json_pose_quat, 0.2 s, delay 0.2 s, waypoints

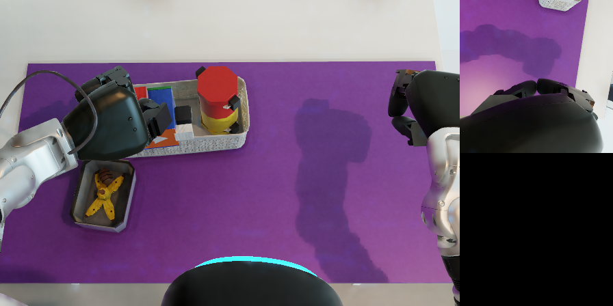R 354 -176 162, 16 36 -92, 95 20 24, 0, tips -29 83 130, -25 88 123, -56 41 57. L 339 174 169, 71 8 -70, 15 -99 4, 25, tips 2 67 131, 5 100 134, 44 42 57. Camera 13 6 855, 37 4 -93, 8 -100 -1
{"right": {"position": [0.354, -0.176, 0.162], "rotation": [0.050, -0.603, -0.772, -0.196], "gripper": 0.000, "thumb": [-0.029, 0.083, 0.130], "index": [-0.025, 0.088, 0.123], "middle": [-0.056, 0.041, 0.057]}, "left": {"position": [0.339, 0.174, 0.169], "rotation": [0.012, -0.919, -0.076, -0.386], "gripper": 0.025, "thumb": [0.002, 0.067, 0.131], "index": [0.005, 0.100, 0.134], "middle": [0.044, 0.042, 0.057]}}

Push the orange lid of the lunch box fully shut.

{"right": {"position": [0.303, -0.186, 0.172], "rotation": [0.174, -0.617, -0.741, -0.199]}, "left": {"position": [0.340, 0.175, 0.169], "rotation": [0.011, -0.920, -0.075, -0.386], "gripper": 0.000}}
